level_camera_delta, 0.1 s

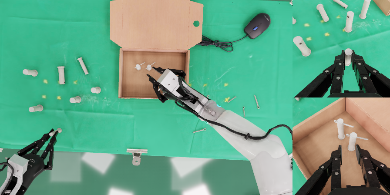R 10 823 53, -59 67 45, 62 1 78, 27. L -328 794 -155, 34 61 72, 92 -5 -39, 13. Camera 871, -1 100 -4, 100 1 0

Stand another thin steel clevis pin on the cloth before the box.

R528480483505487493501 L561493514507523498487
